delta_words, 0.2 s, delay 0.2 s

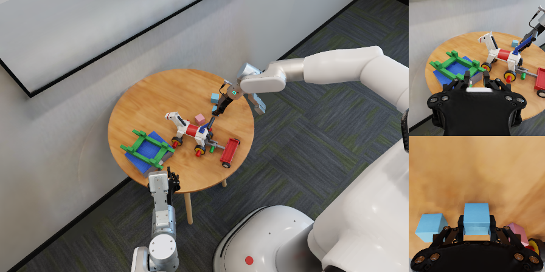R 54 904 653, -41 91 11, -28 -1 -96, 28. L -116 752 311, -11 34 93, 99 1 11, 20. Camera 932, 0 86 50, 100 0 0

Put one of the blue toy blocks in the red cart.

R left 1 up 8 near 1 tipaway 0 close 28 L right 0 tipaway 0 open 1
